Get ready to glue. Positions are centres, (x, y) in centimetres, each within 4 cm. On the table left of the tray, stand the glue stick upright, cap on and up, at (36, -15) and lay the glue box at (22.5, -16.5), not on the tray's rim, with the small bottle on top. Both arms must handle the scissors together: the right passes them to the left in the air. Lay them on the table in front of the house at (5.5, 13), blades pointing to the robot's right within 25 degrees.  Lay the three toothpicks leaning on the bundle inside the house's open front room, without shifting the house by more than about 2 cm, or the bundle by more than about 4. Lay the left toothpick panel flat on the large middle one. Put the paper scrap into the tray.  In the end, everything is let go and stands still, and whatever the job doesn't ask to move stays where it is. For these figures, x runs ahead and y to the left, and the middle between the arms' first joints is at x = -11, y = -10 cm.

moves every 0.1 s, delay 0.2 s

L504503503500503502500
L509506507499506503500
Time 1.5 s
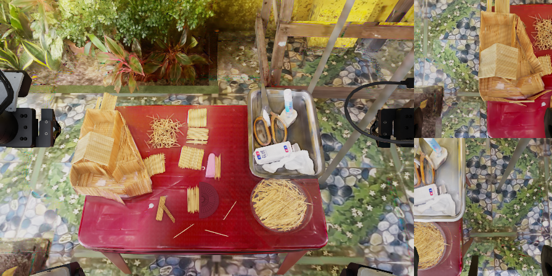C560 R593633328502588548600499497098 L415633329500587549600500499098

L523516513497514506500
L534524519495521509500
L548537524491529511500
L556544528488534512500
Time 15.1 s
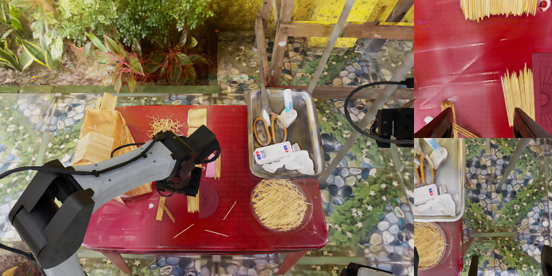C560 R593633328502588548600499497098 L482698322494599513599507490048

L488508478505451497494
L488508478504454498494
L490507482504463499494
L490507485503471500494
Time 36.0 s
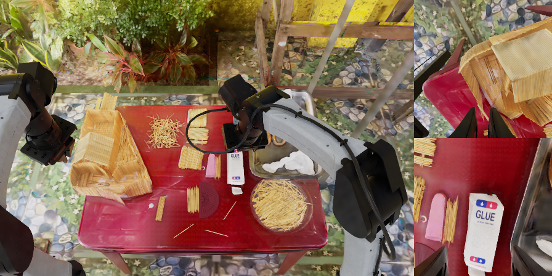C560 R525685351487597520597508525051 L418667330497600500545501589012

R546477545523452507500
R542479543522451513500
R543487541519457516500
R542495539516462516500
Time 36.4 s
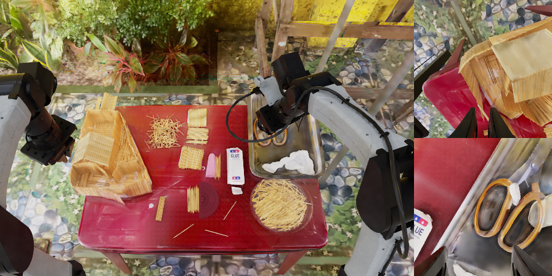C560 R546681367475592530581503559051 L418667330497600500545501589012

R532503536512470513500
R526506530509476511500
R517503520506485507500
R511498515504492505500
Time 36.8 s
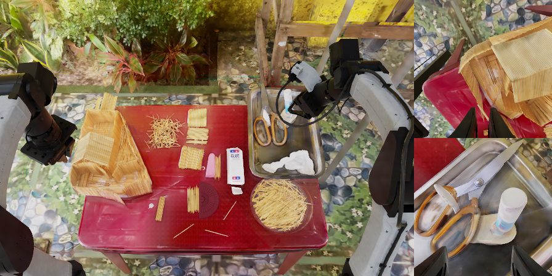C560 R565683380457585531564504577051 L418667330497600500545501589012

R502495506502495504500
R498495502501497504500
R495496498501497503500
R496498498500498503500
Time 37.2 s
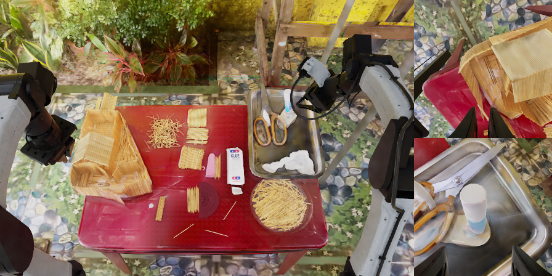C560 R568683385454583531559503581051 L418667330497600500545501589012

R496498498500498503500
R496498498500499503500
R497498499
R498498499
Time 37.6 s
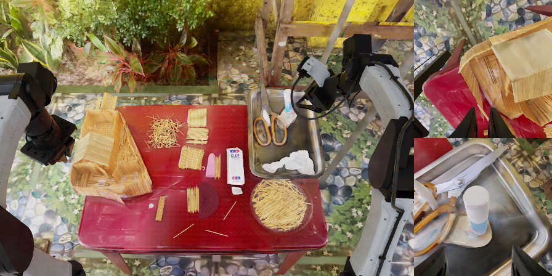C560 R567683384453583531558503581051 L418667330497600500545501589012

hold
hold
hold
hold
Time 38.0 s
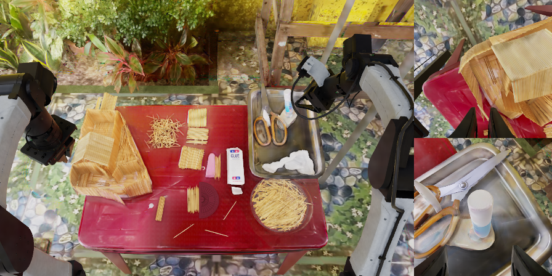C560 R567683384451582530558504582051 L418667330497600500545501589012

R499503506503501500495
R497506512505501500495
R492514514506501501494
R488521515505501501500
R486528512501501501500
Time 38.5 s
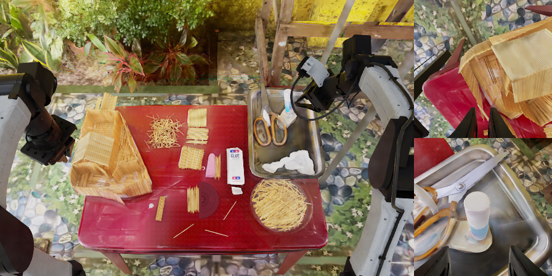C560 R567684386451581533558502582047 L418667330497600500545501589012

R482530510
R483526506498500500500
R486522502497500500500
R492514502
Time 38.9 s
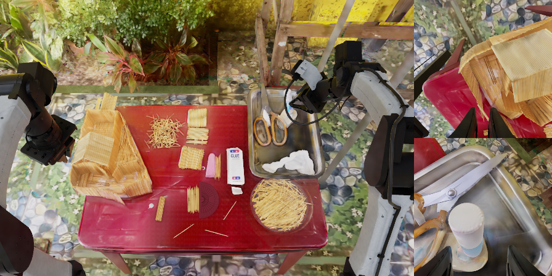C560 R563690388450580534558501582045 L418667330497600500545501589012

R496509501
R498506501
R498505501
R498506501499501499495
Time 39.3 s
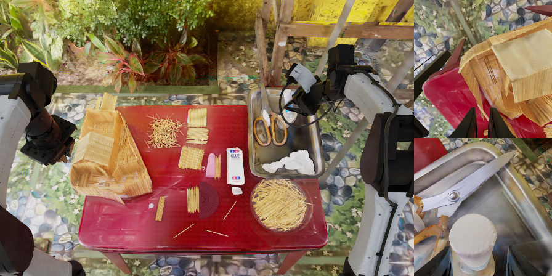C560 R561693389450580533557502582045 L418667330497600500545501589012

R498506501499501499495
R497506501499501499494
R498505500499501499494
R500504500499501499494
R502502500500501499494
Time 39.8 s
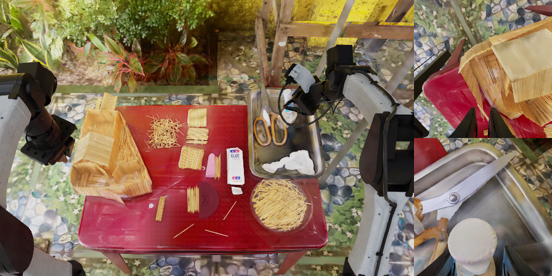C560 R561694389449580532557503582037 L418667330497600500545501589012

R503502500500501499494
R502502499500500499494
R502500500500500499494
R501499500500500500494
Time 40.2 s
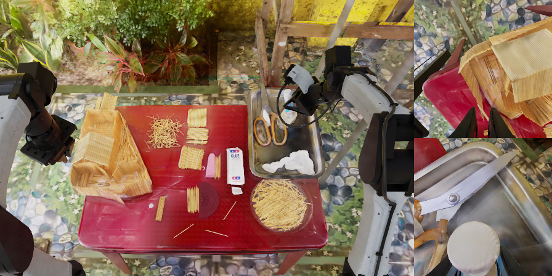C560 R561695389450580532558503582028 L418667330497600500545501589012

R501499500500500500494
R501499500500500500494
R500499500500500500494
R500499500500500500495
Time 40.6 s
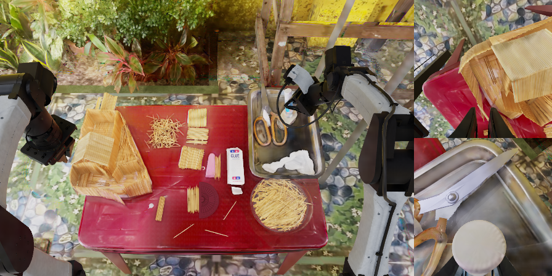C560 R561695389451581532558503581022 L418667330497600500545501589012

R500499500500500500495
R500499500500500500507
hold
hold
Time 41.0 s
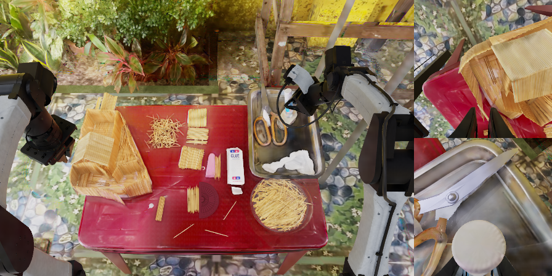C560 R561695389451581532558503581021 L418667330497600500545501589012

hold
R500493499
R499486499
R498467498497503501500
R497448499496505501500
R486426513506513504500
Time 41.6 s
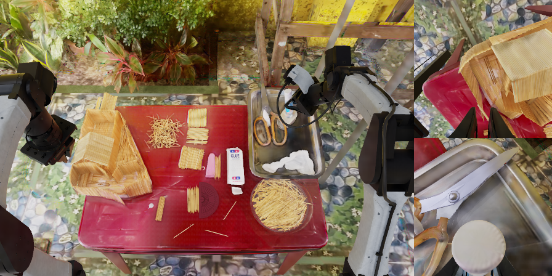C560 R561695388451581531558504581021 L418667330497600500545501589012

R474415522515521506500
R454426515521529511500
R440432512528536516500
R435450501527537518500
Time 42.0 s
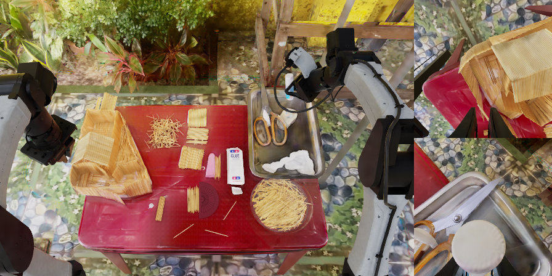C560 R555677392454578543570502572021 L418667330497600500545501589012

R437458501527538519500
R441471499526534518500
R444479495524530517500
R456494497519517513500
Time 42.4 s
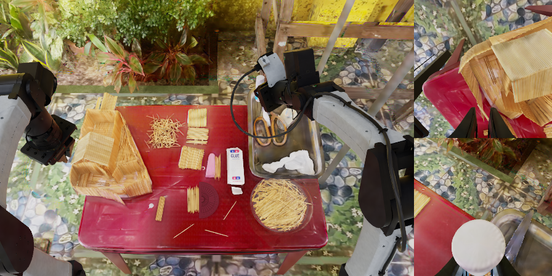C560 R530677384463567564587500550021 L418667330497600500545501589012

R467504500515506509500
R483516508511503506500
R492531510507502503500
R496532506505502502500
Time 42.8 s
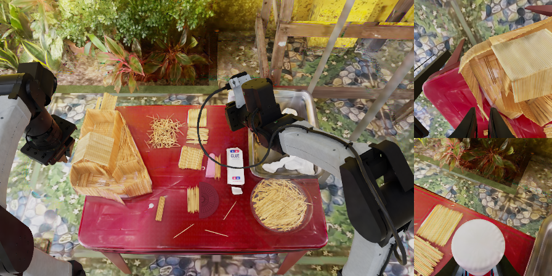C560 R516684379464559573590501544021 L418667330497600500545501589012

R496524504505502502500
R495511505506501503500
R494504507507501503500
R496502506506501503500
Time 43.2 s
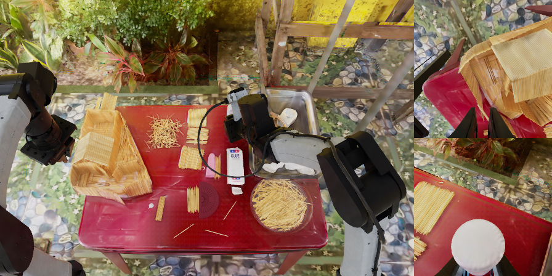C560 R517698378466562571590500543021 L418667330497600500545501589012

R497503505505501502500
R498503504504501502500
R498502503504501502500
R498502502503501501500
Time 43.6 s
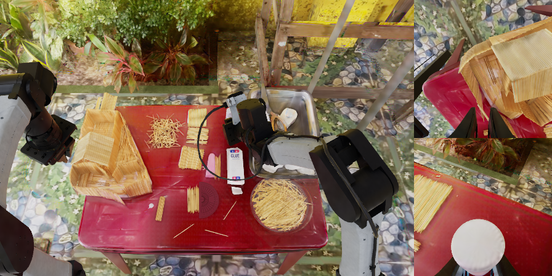C560 R516701379466561571590500543021 L418667330497600500545501589012

R499502501
R499502501
R499502500
R499502500502501500523
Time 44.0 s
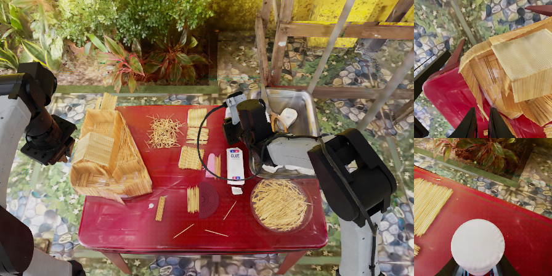C560 R516701379465560572590500543021 L418667330497600500545501589012

R499502500502501500523
R500501501502501501514
R499496502
R499493503502501502500
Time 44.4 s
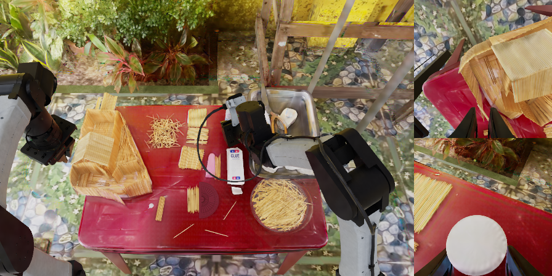C560 R516703378466560572590500543043 L418667330497600500545501589012

R499494503
R500496502
R500496501
R500496501
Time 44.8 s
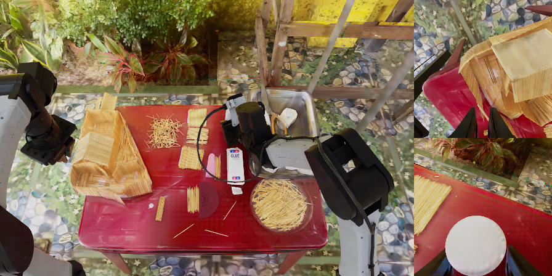C560 R516703379466559573591500542043 L418667330497600500545501589012

R500496501
R500497501
R500497501
R500497501
R500497501
R500497501
R499497501
R499497501
R499497501
R500497501
R499497501
R499497501
R499497500
R499497501
R499497501
R499497501
R500498500
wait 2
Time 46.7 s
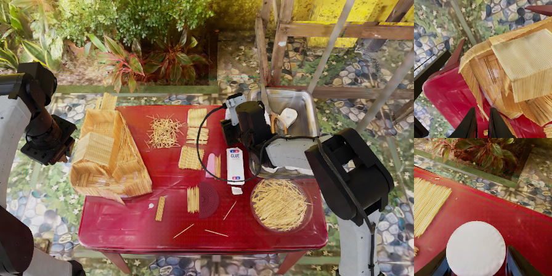C560 R516703379466559573591500542043 L418667330497600500545501589012

R502494495
R504490491
R507482479499497498500
R511481468497495497500
R516486454492481494500
R518492446489468492500
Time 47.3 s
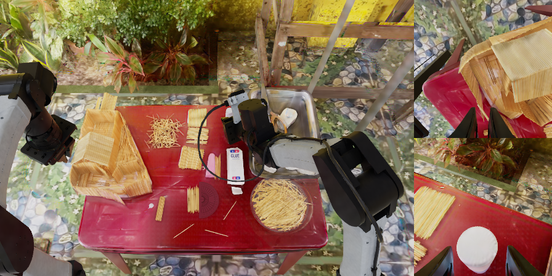C560 R517695376465557574591501542043 L418667330497600500545501589012

R534489443487454492500
R550484442487446493500
R558481454491445495500
R556477466495445499500
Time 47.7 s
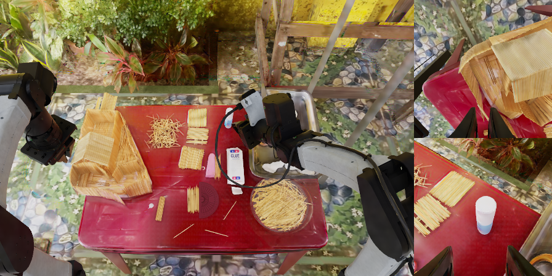C560 R526685366450562560577500564043 L418667330497600500545501589012

R548496496499452502495
R545521519499459504495
R524550523494473503494
R505559518491485502495
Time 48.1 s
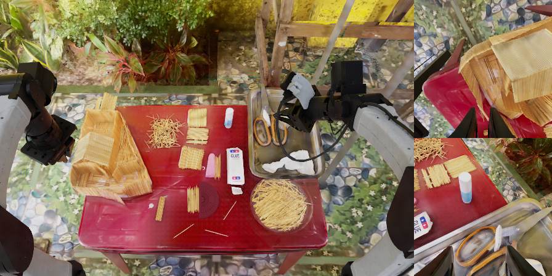C560 R549672369434564540546492588041 L418667330497600500545501589012

R487543501491492503500
R479526498494495503500
R484517496495496503500
R490516496495497503500
